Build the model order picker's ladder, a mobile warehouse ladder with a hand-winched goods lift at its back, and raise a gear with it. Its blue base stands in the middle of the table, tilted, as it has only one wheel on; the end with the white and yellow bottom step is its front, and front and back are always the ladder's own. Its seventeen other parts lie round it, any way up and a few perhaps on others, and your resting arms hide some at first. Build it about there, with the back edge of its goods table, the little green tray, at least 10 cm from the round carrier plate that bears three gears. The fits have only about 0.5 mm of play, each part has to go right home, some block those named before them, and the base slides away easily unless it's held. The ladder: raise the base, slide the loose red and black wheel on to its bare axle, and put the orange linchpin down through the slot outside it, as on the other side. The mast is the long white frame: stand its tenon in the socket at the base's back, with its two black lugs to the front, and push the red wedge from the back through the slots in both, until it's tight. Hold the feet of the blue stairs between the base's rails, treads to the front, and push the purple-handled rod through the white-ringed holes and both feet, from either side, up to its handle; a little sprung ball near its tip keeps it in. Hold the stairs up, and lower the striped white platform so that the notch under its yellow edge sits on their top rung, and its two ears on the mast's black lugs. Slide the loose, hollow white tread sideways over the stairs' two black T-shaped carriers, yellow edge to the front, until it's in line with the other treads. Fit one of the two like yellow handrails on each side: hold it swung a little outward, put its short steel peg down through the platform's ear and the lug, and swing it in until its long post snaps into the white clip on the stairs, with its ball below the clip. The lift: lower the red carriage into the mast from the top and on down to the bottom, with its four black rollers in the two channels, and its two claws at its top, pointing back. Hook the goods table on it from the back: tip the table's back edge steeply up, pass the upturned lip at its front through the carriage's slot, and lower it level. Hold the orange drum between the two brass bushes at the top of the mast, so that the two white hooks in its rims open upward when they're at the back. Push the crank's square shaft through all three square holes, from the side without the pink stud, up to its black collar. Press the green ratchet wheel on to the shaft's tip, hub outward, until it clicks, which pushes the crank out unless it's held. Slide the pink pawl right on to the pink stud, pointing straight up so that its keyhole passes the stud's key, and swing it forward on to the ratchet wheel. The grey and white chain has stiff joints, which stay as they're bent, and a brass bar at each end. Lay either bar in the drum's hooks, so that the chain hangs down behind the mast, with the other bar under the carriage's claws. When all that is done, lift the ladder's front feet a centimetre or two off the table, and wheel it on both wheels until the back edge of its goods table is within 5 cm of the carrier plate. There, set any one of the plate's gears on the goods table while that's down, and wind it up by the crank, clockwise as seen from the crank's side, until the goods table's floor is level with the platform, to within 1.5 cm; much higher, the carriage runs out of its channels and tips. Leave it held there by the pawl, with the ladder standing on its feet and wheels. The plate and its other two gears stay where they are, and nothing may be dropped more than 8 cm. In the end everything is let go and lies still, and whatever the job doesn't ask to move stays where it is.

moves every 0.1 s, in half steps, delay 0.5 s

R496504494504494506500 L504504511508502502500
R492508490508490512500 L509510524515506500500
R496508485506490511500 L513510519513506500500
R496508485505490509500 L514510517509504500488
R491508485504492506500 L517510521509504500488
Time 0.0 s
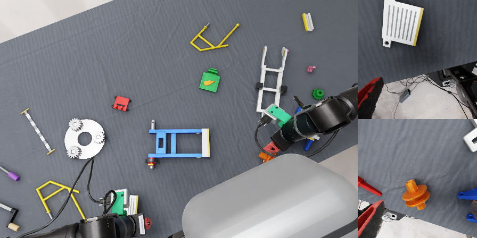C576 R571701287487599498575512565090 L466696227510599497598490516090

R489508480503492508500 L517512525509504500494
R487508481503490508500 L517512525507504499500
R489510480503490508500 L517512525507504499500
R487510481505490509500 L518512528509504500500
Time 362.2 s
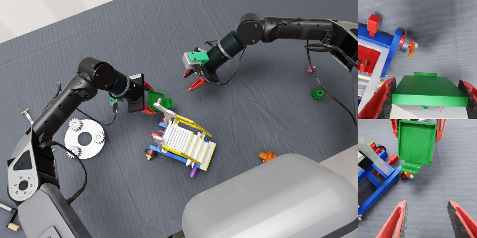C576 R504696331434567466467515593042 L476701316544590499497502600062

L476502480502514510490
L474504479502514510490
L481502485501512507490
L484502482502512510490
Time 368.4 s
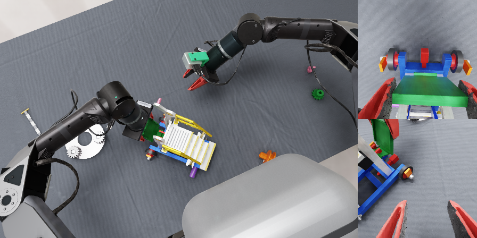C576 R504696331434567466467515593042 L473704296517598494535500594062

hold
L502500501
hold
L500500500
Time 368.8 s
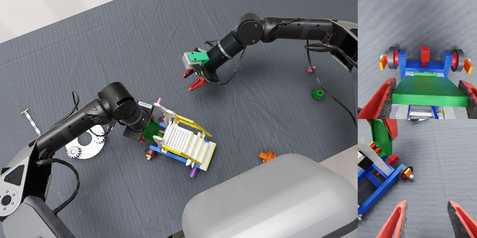C576 R504696331434567466467515593042 L474704295516598494535499594062

L497502501
L495502502
L492502503
L491502505
L489502504
L490504502
L492504503
L491504505
L491502505
L492502503
L495502502
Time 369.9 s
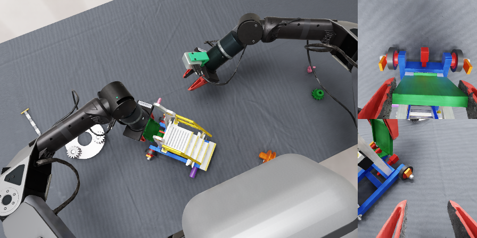C576 R504696331434567466467515593042 L473704296516598494536499593062

L495502502
L495502502
L495502502
hold
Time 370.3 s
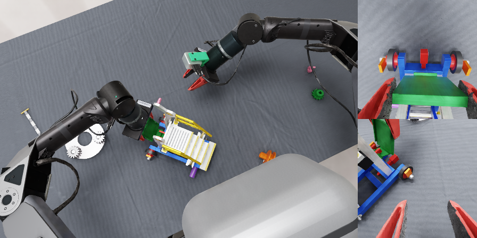C576 R504696331434567466467515593042 L473704296516599494536499593062

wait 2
L500500500
L502500501
L503500499
L505500498
L506500496
L506500496
L506500496
L508500497
L509496495
L511492496
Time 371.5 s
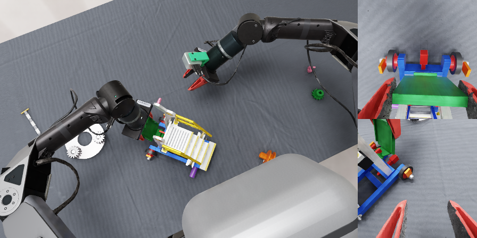C576 R504696331434567466467515593042 L473705296516598494536500593062

L507492499
L504496500
L504496500
L504496500
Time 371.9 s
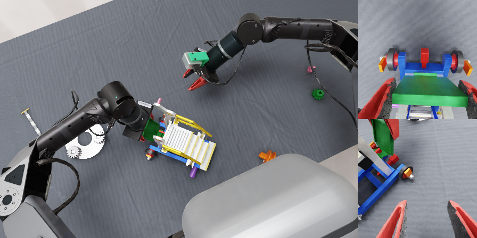C576 R504696331434567466467515593042 L473705296516598494535500594062

L503496499
L503496499
L503496499
hold
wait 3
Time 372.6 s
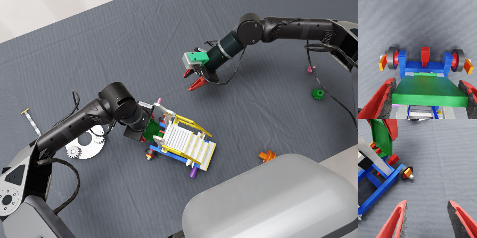C576 R504696331434567466467515593042 L474704295516599494535500594062

L500502500497502492490
L500506500494502484490
L495512502490498478490
L495516502488496473490
L495520502487496470490
L495520502487496470490
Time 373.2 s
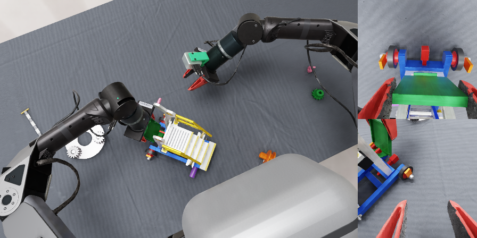C576 R504696331434567466467515593042 L475704295519598494537499593062

L496522500485496471490
L498522499485498471490
L500524500487498470490
L500524500487498472490
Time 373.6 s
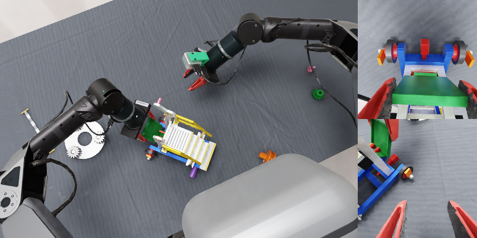C576 R504696331434567466467515593042 L474705296535593487537499593062

L501518498490498482490
L503518499492498488490
L501516498492500483490
L503516499493500486490
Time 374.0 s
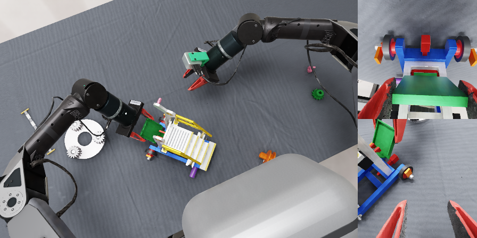C576 R504696331434567466467515593042 L473708296554582480537499593062

L503518499495498496490
L501516498
L500516500
L500518500
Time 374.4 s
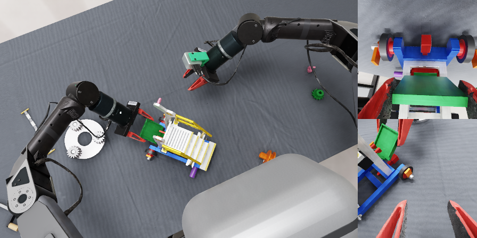C576 R504696331434567466467515593042 L473710296564573476536499593062

L501518498
L499520497
L499522497
L499524497
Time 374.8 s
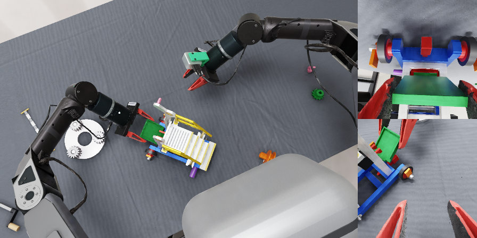C576 R504696331434567466467515593042 L473712296566571475536500593062

L499526497
L501528498
L501528498
L501530498
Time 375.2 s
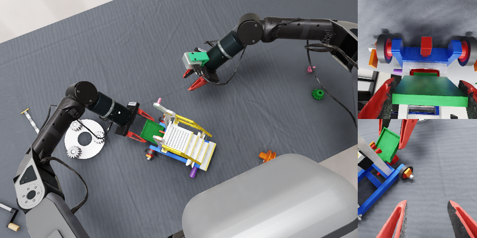C576 R504696331434567466467515593042 L473712296566570474536500593062

L501532498
L502532496
L502532496
L503532497
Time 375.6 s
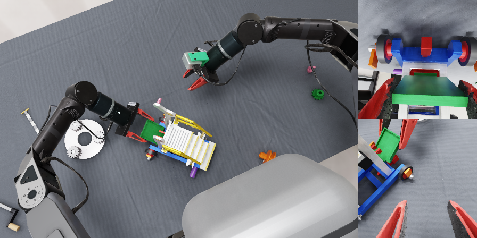C576 R504696331434567466467515593042 L473712296567570474536500593062

L503534497
L503534497
L503532497
L503532497
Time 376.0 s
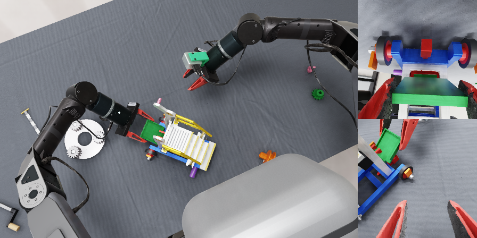C576 R504696331434567466467515593042 L473713296567570474536500593062

L504528495
L504528495
L503526497
L503526497
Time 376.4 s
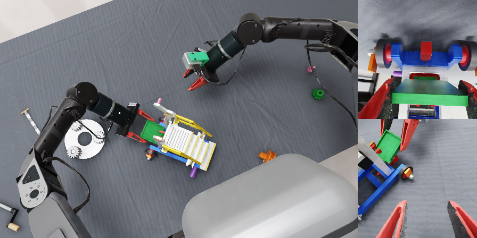C576 R504696331434567466467515593042 L473714296567570474536500593062

L504520495
L503510497
L503506497
L503504497
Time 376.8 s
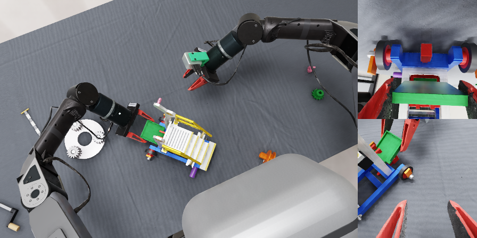C576 R504696331434567466467515593042 L473716296566570475536500593062

L503502499
hold
L500498500500500500514
L497496501502500501507
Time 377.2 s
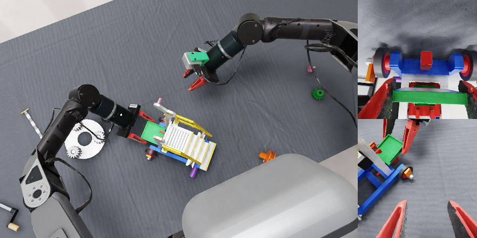C576 R504696331434567466467515593042 L473718296566571475536500593062

L496492500500500500505
L491484505
L486480507
L484476506
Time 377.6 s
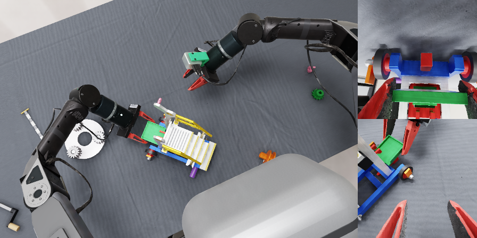C576 R504696331434567466467515593042 L473718296565571475536500593063

L478468510
L472462513
L468456518
L473462516
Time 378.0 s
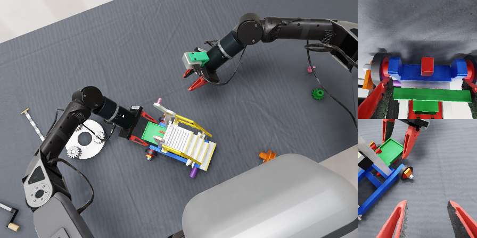C576 R504696331434567466467515593042 L474720295565572475536500593069

L482458511503498499471
L485452509503498499471
L488458508501498498479
L488466508501498498479
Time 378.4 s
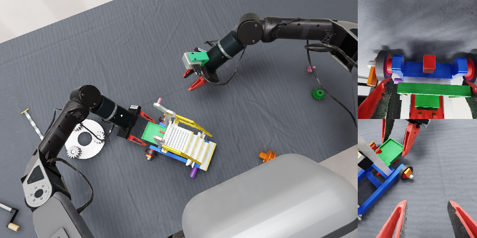C576 R504696331434567466467515593042 L472718296565571474536501593069

L488472508500498500479
L488472508
L488472508
L488472508
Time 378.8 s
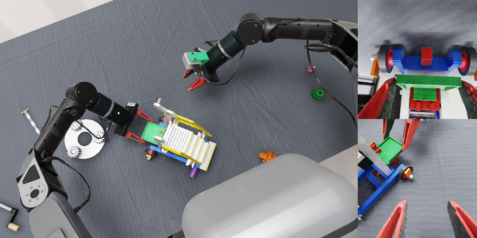C576 R504696331434567466467515593042 L471714296565572474537500593062

L488478508
L489488506
L489494504
L492498503
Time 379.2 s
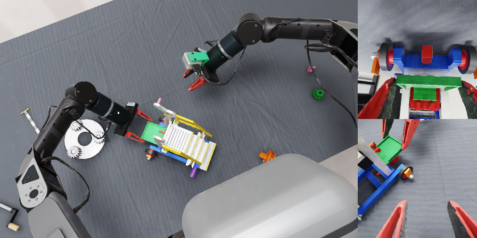C576 R504696331434567466467515593042 L471714296565571474536501593062

hold
hold
R505504494500498500500
R519514478502492496500
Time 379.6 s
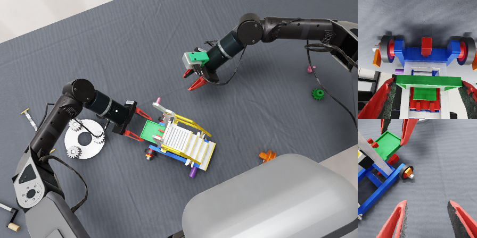C576 R504696331434567466467515593042 L471711297565571474537500593062

R543528454505482489500
R567542432509474484500
R586550414510468483500
R602554406512464479500
R617552404514462478500
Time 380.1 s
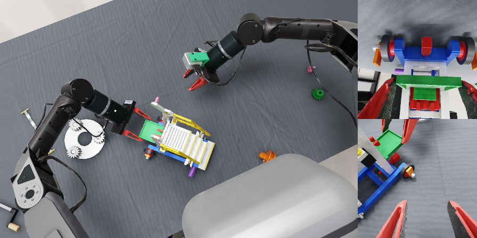C576 R505696330435568465465514593042 L470711297565571474536500593062

R626546404518460480500
R630540408520460481500
R630530414524462482500
R622520422525464485500
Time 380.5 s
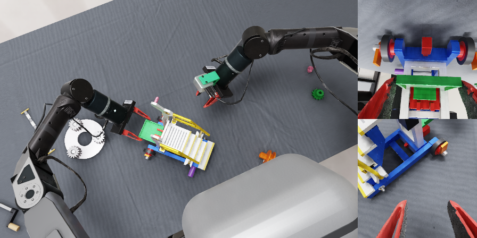C576 R521705314453578459446512584042 L470711297565571474536500593062

R614508429524466487500
R600500440523472488500
R587494450523476493500
R573488456520480496500
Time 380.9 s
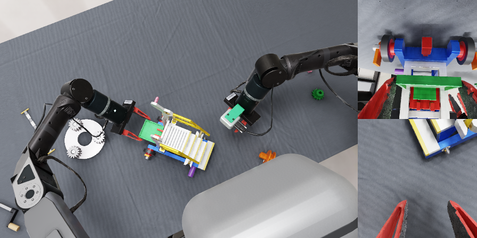C576 R545713297476590462426508567042 L470711297565571474536500593062

R559486463514484498500
R540488474512488499500
R525494483507494499500
R511498490
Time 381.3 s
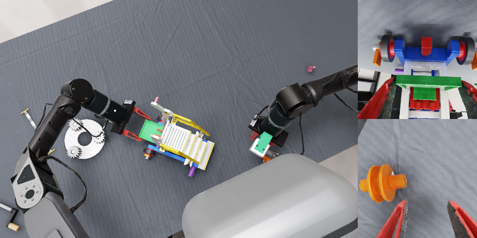C576 R565713286490597476414504550042 L470711297565571474536500593062

R504502495
hold
R502502496
hold
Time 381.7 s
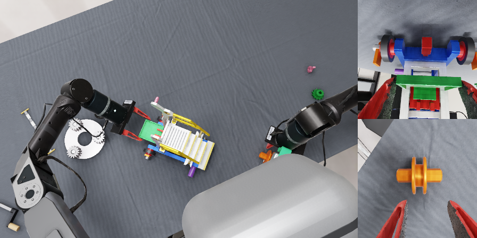C576 R573711281493599485409500542042 L470711297565571474536500593062

hold
L485502493502500505490
L440512477503500517490
L375518451507498534490
L306524420508496550490
L256526390508492563490
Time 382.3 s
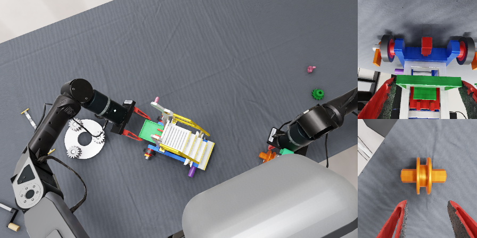C576 R574711280493599484409500543042 L470711297565571474536500593062

L317518410502494545490
L331508398501492540490
L335500389507492547490
L338490382509492548490
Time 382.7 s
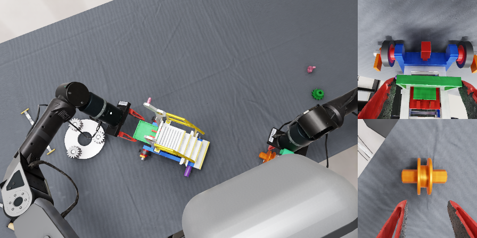C576 R574711280493599484410501543042 L457712294553583482534499594062

L342488379502492545490
L368492400497490536490
L419498432494492522490
L467504461494496508490
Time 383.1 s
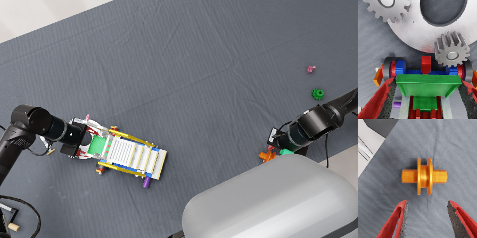C576 R574711280493599484410501543042 L425712282525597494528498596062

L491506476493500501490
L496508480493500501490
L496508480493500501490
L496506480493500501490
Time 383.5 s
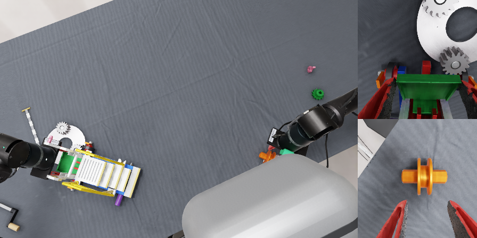C576 R574711280493599484410501543042 L404709269504600499524500597062

L496506480493500501490
L497506483495500502490
L498506486
L496506489
L498506490
L499504493
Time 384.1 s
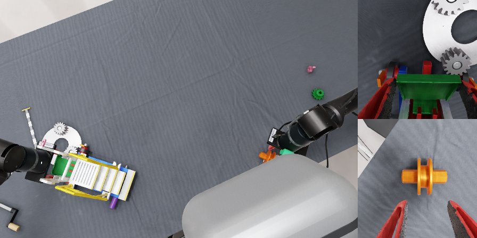C576 R574711280493599484410501543042 L404709268504600499524500597062

L498504495
L497502497
L499502497
L495506496
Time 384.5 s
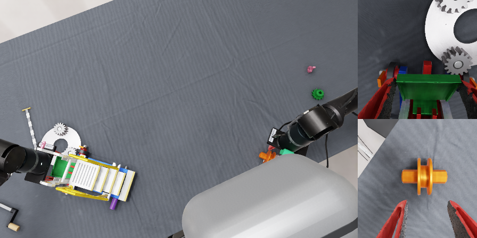C576 R574711280493599484410501543042 L404709267503600498524502597062

L479516488502498505490
L456528476506496516490
L430540461509496524490
L403544447512494532490
L383542433513494539490
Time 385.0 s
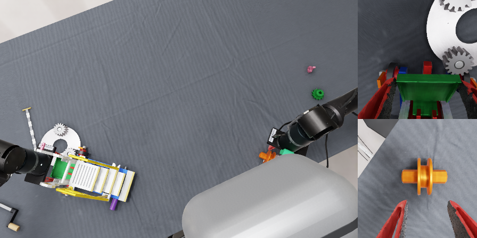C576 R574711280493599484410501543042 L403710266503600497524502597062

L399534432518496532487
L431526453522506528500
L440516459522510528500
L500500500500500500500
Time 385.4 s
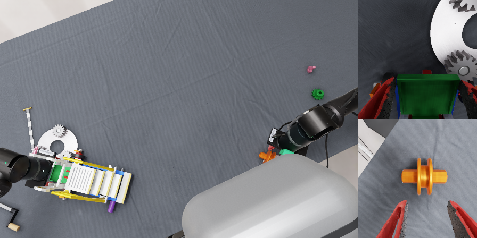C576 R574711280493599484410501543042 L394717260489599501525502597053

L500500500500500500500
L503494547515508505500
L511498543516508499500
L516498538511504494500
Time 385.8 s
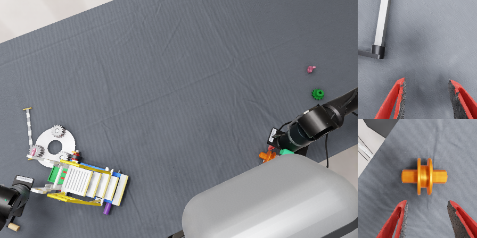C576 R574711280493599484410501543042 L373722243463593508525501597040

L518496543513504495500
L519496546513504495500
L519496546511506494500
L511496534508504497500
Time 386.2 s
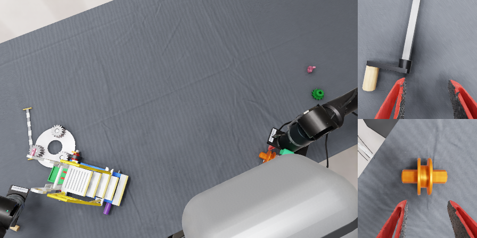C576 R574711280493599484410501543042 L370723238460592502522507597040

L507496523507502499500
L505496513
L501498507
L500498504
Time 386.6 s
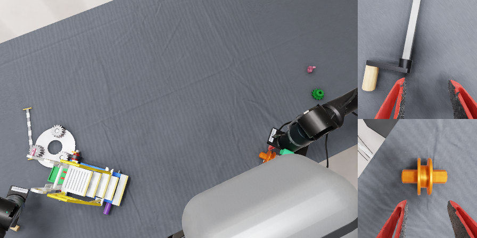C576 R574711280493599484410501543042 L371723239462592505523505597040

hold
hold
hold
hold
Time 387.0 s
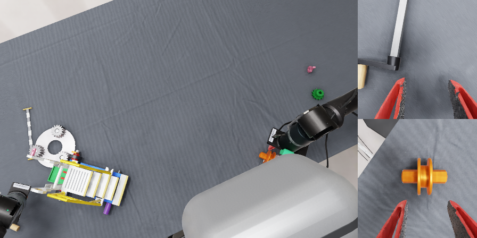C576 R574711280493599484410501543042 L372723242463592507524502597040

L500500500498510499500
L503498499496520498500
L502494495495528498500
L506490492495532498500
L506486487495534498500
L508486488494536499500
L508486486496536500500
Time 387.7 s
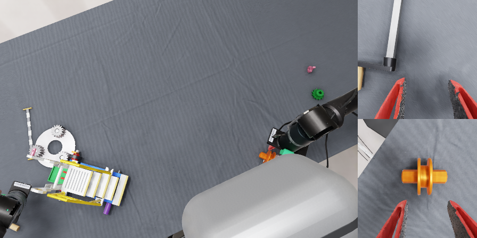C576 R574711280493599484410501543042 L373723244464593510532503595040

L509488484496536500500
L510488483495536502500
L509488484497536503500
L511488485497536503500
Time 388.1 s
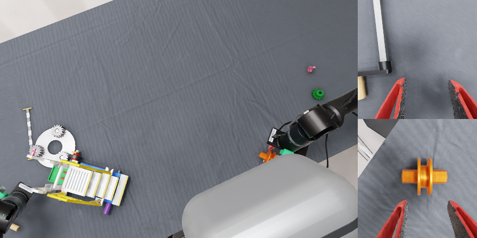C576 R574711280493599484410501543042 L375721243468594515556506583040

L512490483496534505500
L514492484496534505500
L516494485496536505500
L515494482498536505500
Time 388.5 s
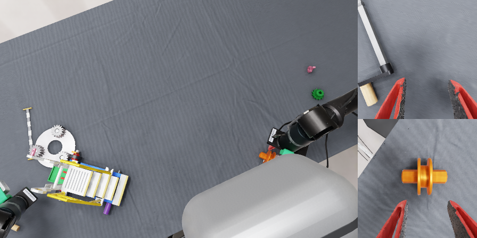C576 R574711280493599484410501543042 L377718242472594521577509563040

L517496482497536507500
L515498481496536509492
L518498484497536507492
L518500484497536507493
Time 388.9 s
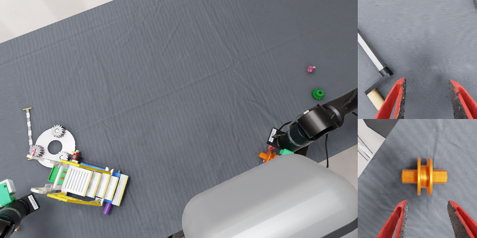C576 R574711280493599484410501543042 L380716241475593526591513540040

L519500482496536509500
L521502483498536510495
L523502484498536508500
L524504482496536509495
